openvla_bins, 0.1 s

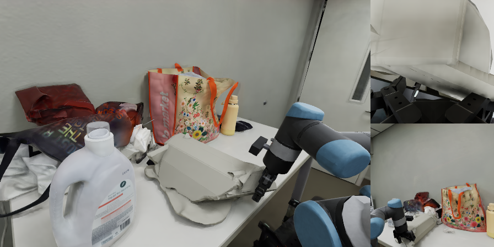R 243 219 600, -22 86 45, 60 -25 76, 85. Camera 446, 8 -94 -32

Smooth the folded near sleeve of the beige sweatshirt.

131 128 125 124 131 126 254
